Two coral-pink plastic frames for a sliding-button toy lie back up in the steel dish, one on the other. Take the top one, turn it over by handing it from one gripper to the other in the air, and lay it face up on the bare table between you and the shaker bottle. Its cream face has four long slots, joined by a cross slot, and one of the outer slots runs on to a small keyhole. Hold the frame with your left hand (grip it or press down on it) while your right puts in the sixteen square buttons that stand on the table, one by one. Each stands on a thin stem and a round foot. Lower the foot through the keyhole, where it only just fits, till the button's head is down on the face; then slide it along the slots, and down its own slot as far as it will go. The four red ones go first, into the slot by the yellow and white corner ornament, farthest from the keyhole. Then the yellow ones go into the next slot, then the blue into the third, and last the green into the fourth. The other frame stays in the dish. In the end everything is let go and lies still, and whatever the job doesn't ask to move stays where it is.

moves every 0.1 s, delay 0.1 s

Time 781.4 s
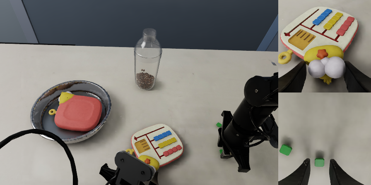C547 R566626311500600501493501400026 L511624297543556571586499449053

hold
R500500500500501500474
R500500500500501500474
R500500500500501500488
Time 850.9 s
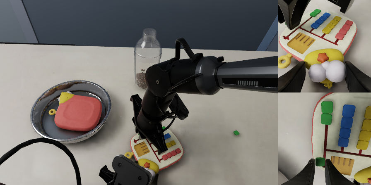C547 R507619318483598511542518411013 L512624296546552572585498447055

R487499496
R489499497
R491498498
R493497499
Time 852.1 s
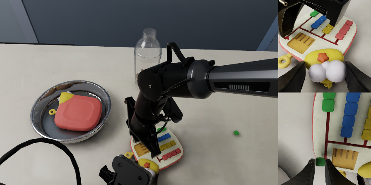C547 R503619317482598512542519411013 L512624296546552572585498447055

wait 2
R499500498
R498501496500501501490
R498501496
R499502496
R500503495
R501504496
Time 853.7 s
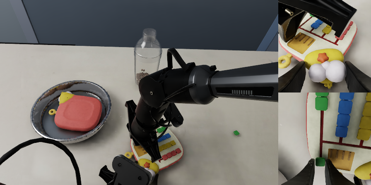C547 R504621315481597513541520411013 L512624296546552572585498447055

R505504494
R504505495
R504506495493500494490
R503506496488499488490
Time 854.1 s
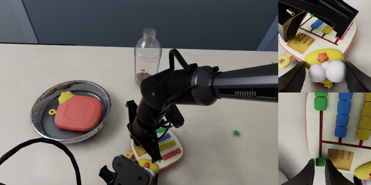C547 R504621316480597514541521411013 L512624296546552572585498447055

R503506497484499484490
R506506497483499482490
R510506497488499486490
R513506498492500491490
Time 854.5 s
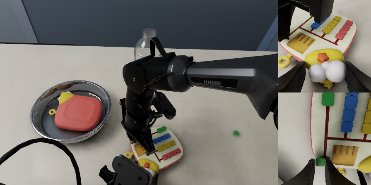C547 R502621317492600501543504410013 L512624296546552572585498447055

R513506499496500495490
R512506499497500496490
R512506499497500496490
R511506499497501496490
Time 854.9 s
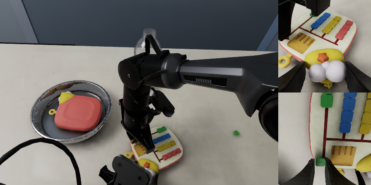C547 R502621317495600498544500410013 L512624296546552572585498447055

R511506499497501496490
R511506499497500497490
R510506499498500497490
R509506498498500497490
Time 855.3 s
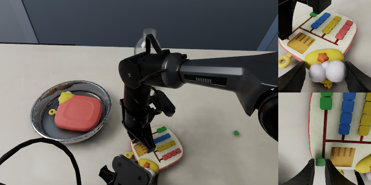C547 R503621317496600497543499410013 L512624296546552572585498447055

R506505497
R505505497
R505505497
R504505497
R504504498
R504504498
R504504498
R503504498
R503504498
R503503498
R503503498
R503503498
R503503498
R503503498
R503503498
R503503498
R503503498
R499502499
R495501500
R495501501
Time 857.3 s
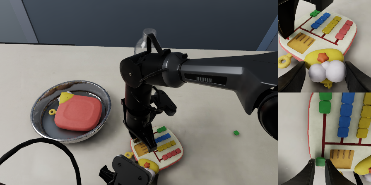C547 R504621317497600497543498410013 L512624296546552572585498447055

R495499501
R495497501
R496495501504500504490
R496493501507501507490
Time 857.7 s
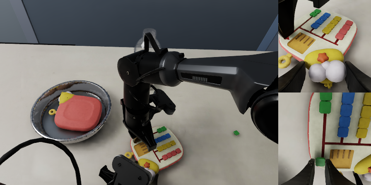C547 R504621317499600495544496410013 L512624296546552572585498447055

R495492502510501511490
R494491503511501513490
R492492503512500514490
R489492502512500515490
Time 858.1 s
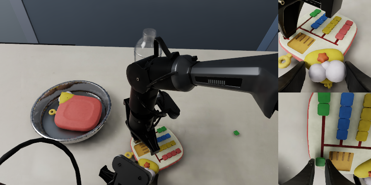C547 R505621317490599505543509410013 L512624296546552572585498447055

R489492502509501511490
R489492503505501508490
R489492502503501506490
R489492502503500505490
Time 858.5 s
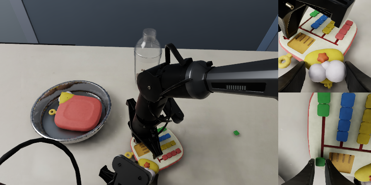C547 R505621317485598510542516411013 L512624296546552572585498447055

R490492502503500505490
R490492502502500505490
R491492501502500504490
R491492502502500504490
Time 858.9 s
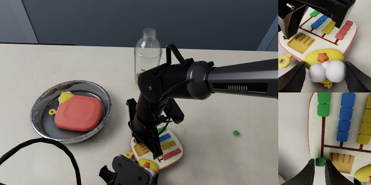C547 R505621317484598510542516411013 L512624296546552572585498447055

R493493502502501503490
R494493503
R495494503
R496494503
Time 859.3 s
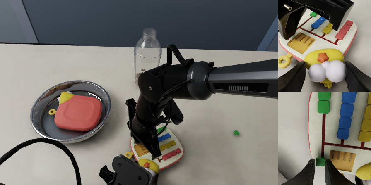C547 R504621317482598511541517411013 L512624296546552572585498447055

R497495503
R498496502
R498497502
R499498502
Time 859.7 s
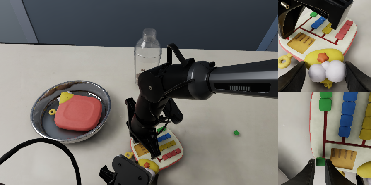C547 R504620317482598511541518411013 L512624296546552572585498447055

R499498502
hold
hold
hold
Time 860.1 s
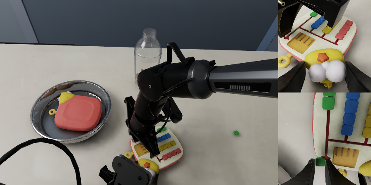C547 R503619317481597512541519411013 L512624296546552572585498447055

hold
R500502497
R499503495
R500503496
R500503497
R502503498
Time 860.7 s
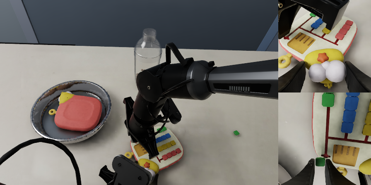C547 R502619317481597512541519411013 L512624296546552572585498447055

R502503498
R502503497
R502503498
R502503498
R501502499
hold
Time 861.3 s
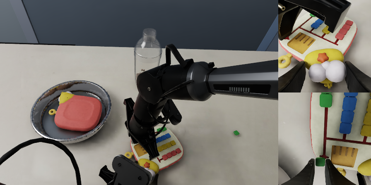C547 R503620316481597512541519411013 L512624296546552572585498447055

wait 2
R500502500
R500503500
R501504499
R501504499
R503504497
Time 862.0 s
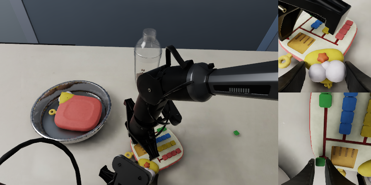C547 R503620316481597512541519411013 L512624296546552572585498447055

R504503496
R505502495
R505501495
R504501496
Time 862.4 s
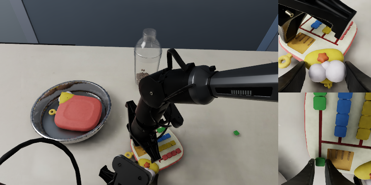C547 R504621315481597513540519411013 L512624296546552572585498447055

R505502495
R504503496
R504504496
R503504497493499494490
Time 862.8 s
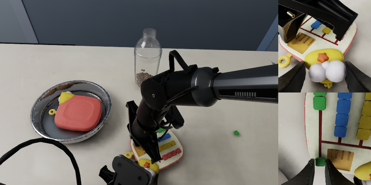C547 R504621315480597514540522411013 L512624296546552572585498447055

R503504498488499488490
R503504499484499484490
R504504500484499482490
R506503501488500487490
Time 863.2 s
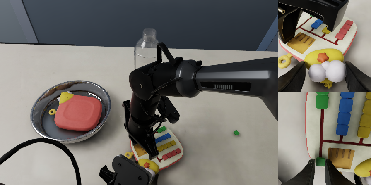C547 R503622316492600501544505410013 L512624296546552572585498447055

R508503502493501493490
R510503502497501496490
R509503503498501498490
R508503503
